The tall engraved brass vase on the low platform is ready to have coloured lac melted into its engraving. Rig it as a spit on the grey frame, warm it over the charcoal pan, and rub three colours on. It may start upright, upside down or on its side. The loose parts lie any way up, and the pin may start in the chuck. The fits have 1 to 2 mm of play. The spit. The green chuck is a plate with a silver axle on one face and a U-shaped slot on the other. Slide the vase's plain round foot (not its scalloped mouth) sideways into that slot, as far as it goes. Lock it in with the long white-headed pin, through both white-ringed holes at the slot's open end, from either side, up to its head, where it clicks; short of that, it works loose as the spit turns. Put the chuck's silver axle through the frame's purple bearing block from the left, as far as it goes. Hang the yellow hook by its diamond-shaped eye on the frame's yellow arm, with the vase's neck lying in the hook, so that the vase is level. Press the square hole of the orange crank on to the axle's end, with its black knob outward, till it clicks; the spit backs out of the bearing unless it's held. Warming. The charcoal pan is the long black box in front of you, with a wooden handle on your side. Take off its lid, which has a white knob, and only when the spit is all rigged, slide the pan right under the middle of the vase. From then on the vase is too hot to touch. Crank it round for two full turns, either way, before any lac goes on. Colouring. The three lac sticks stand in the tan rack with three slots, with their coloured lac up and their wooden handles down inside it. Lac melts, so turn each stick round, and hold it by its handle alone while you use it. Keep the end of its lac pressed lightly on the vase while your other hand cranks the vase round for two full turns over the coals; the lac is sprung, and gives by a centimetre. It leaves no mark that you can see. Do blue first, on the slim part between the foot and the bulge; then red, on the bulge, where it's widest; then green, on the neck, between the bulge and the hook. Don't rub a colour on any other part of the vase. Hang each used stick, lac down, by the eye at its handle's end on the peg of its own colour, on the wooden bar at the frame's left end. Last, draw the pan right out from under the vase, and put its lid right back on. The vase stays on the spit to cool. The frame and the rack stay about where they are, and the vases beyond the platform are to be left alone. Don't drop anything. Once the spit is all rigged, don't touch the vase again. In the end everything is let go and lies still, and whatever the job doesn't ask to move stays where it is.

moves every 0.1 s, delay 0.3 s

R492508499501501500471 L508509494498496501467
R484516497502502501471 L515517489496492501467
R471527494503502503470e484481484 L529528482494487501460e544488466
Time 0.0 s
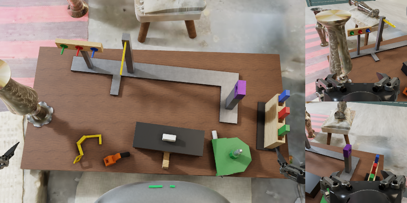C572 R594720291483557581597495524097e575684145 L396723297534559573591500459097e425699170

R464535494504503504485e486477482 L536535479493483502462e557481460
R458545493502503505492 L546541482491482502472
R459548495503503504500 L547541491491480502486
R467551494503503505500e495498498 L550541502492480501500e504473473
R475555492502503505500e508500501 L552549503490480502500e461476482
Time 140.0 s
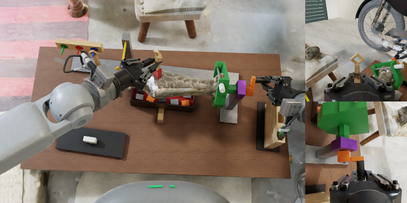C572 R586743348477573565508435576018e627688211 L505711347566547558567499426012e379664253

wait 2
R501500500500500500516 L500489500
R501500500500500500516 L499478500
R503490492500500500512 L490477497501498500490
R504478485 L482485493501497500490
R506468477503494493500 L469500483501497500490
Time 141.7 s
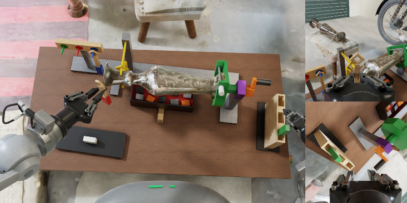C572 R598730313497577564427455551034e639653186 L464716327552547571581500441012e365634224

R497532484501481478500 L467530532500494500490
R497525489501486484500 L468532540500494501490
R496519491500491490500 L468530545501494501490
R496509496500495495500 L473530547501495500490
R496503499 L473530548501495501490e510543511
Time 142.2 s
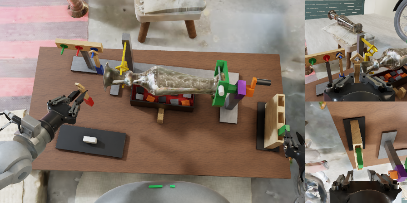C572 R602740303509570571402495517034e639645181 L447731334542548577588499453012e366637226

R497498501 L484526545501495501490e513545511
R497498501 L491523541501494500490
R497498502 L500515531501497500490
R497498502 L502509523
R497498502 L500503512
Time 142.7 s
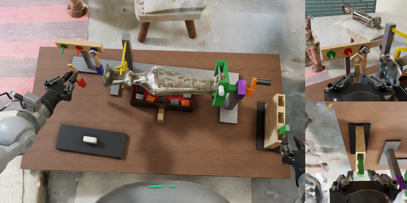C572 R602745301509569571401502511034e641643185 L438746356535548580592499460012e370656233

R497498501 L499499505
R498498501 L499498502
R498498502 L499498502
R497497502 L499498502
R497498502 L499498502
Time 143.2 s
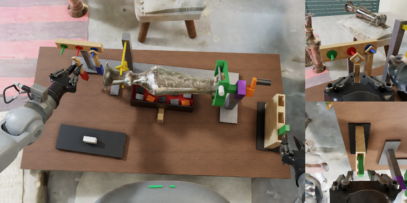C572 R601745301509569571401502511034e641643185 L439750363534548581592499462012e373663237

R497498502 L499498502
R497498501 L499498502
R497498501 L500497502
R497498502 L500498501
R497497502
R497498502
R497498502
R497498501
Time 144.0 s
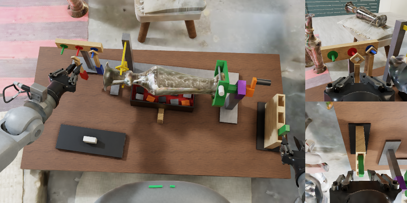C572 R602745301509569571401502511034e641644186 L438750364534548581592500462012e374664237

R497498501
R497498502
R497497502
R497498502
R497498501
R497498501
R497498502
R497497502
R497498502
R497498502
R497498501
R497498501
R497498501
R497497502
R497497502
R498503507 L501501506
R498509513 L502503512
R499514515 L503504517
R499516514500498501500 L501504517
R499515510 L500504513
R499512508 L499506508
R497506504499500501466 L500505504
R497502500500500501466 L500502501
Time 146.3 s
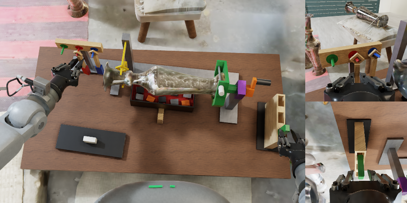C572 R602749308508568572401501510034e643646194 L440751370534547581592500461012e376667240

R497499500500500501478
R497499501500500500486
R497498501500499500486
R497498501500499501486
R498498501
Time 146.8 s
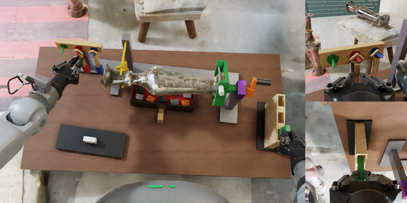C572 R602752309508569572401501510015e643650194 L440752371534547581592500462012e377668241

R498498502
R498498502
R498498502
R497499501
R497499501
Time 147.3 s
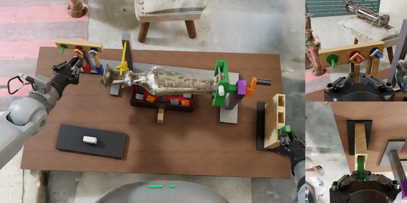C572 R602752309508569572400501509015e643649194 L440752371534547581592500462012e377668241

R498499501
R498498501
R498498501
R497498501
R497498501
R498498501
R498498501
R497498502
R497499502
R497499501
R498499500
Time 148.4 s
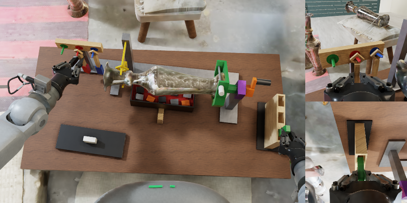C572 R602752309508569572400501509015e643649194 L440752371534547581592500462012e377668241

R498498501
R497498501
R497498502
R497498502
R497498501
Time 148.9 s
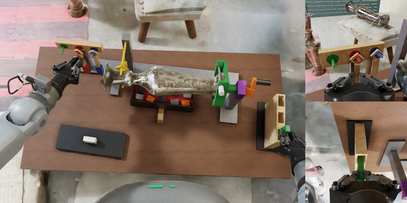C572 R602752309508569572400501510015e643649194 L440752371534547581592500462012e377668241

R497499501
R497499501
R497498501
R498485501 L500500500500499500514
R498471501 L500500500500499500514
R496451505 L501500500500500500512
R495437508 L502498500
R498430509503501501490 L498492490
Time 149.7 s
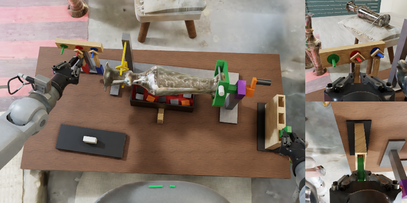C572 R603750308508570571401501511015e643646194 L439753371533548581593500462017e377668241

R500432508504502501490 L494485479
R494448505503502505490 L496477469499502498500
R490462504502504509490 L503472463498504496500
R481477502500508520490 L520468461494507491507
R472485501498512529490 L536468460489510486507
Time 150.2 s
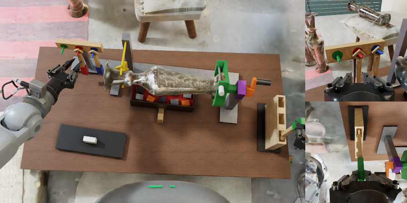C572 R602724308508571570401501510015e638644178 L436750365533549581593499463024e374663237

R470490500497514532490 L544464462488512484510
R470490500498514532490 L543464463488512484507
R470493499496514533490 L545465464489511483508
R471494499495514534490 L545467464489511483505
R473495501495513533490 L548470466491510484500
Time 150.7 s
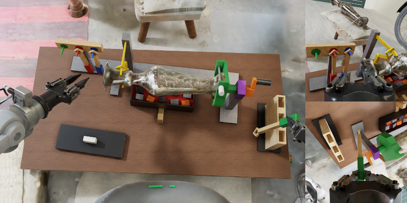C572 R590715308488573567414458530015e634652173 L448736344554553565584473453032e367647230

R474496501494512533490 L548472470493508484500
R475497501493512534490 L553476470495507483500e502515499
R476499502492512534490 L554479473496506484500e504523499
R476502504491512533490 L558481476498504484500
R475503506491511533490 L559482479501501483500
